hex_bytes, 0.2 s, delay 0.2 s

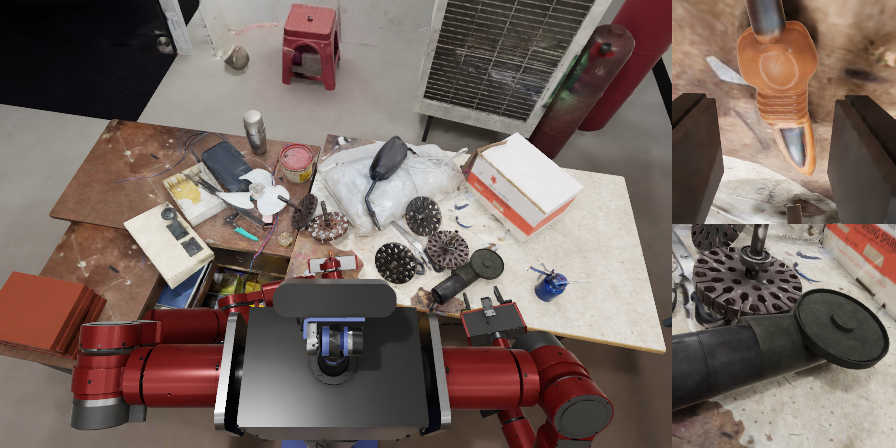R 437 1097 426, 0 38 92, 95 -29 12, 78. L 14 1225 590, 6 89 45, -99 10 -6, 34. Camera 1255, 1 85 52, 100 -1 0

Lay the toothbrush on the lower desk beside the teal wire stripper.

80080080080080080000D80580081B8008008008C0
